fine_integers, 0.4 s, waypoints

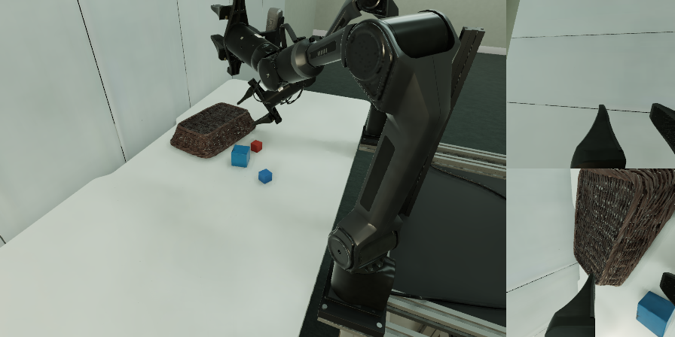R 406 -206 118, 77 17 -61, -61 -3 -79, 79. L 381 20 437, 82 -54 17, 14 -9 -99, 56. Camera 37 673 588, 30 -75 -59, -93 -37 0
40602,-20623,11840,-17244,15443,-6685,7911,38111,1996,43654,-7875,14614,-17337,5577

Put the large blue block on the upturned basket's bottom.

38730,-13741,11585,-22519,10623,-6258,7826,38107,1980,43642,-7848,14624,-17315,5623
